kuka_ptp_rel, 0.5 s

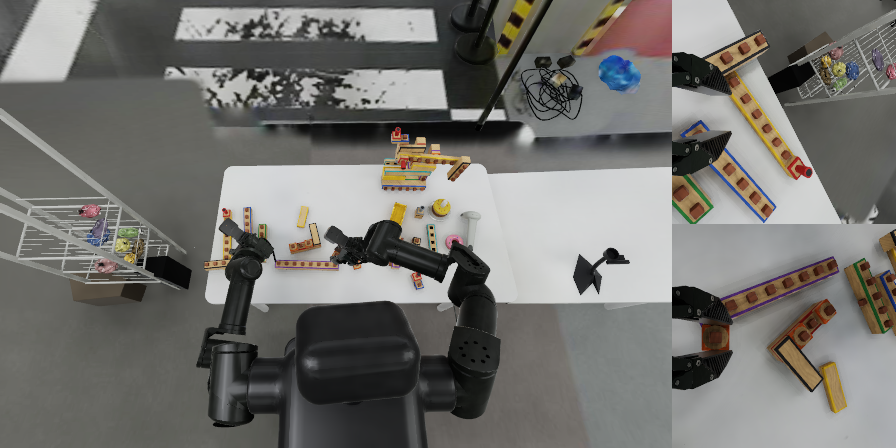R joints -55 -26 80 -91 -59 54 -6, 421 25 69, 22 40 -89, 87 -49 -1, 30. L joints -10 22 -8 -90 71 21 78, 460 411 82, 29 55 -79, 85 -53 -6, 42. Camera 47 22 1337, 37 0 -93, -2 -100 -1

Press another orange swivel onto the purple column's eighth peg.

R: PTP_REL {A1 -8.25, A2 -1.70, A3 11.45, A4 -3.29, A5 11.93, A6 -6.64, A7 18.96}
R: GRIP(0.0)
L: PTP_REL {A1 -3.70, A2 8.48, A3 -1.87, A4 1.23, A5 7.12, A6 15.02, A7 -11.16}
L: GRIP(43.2)
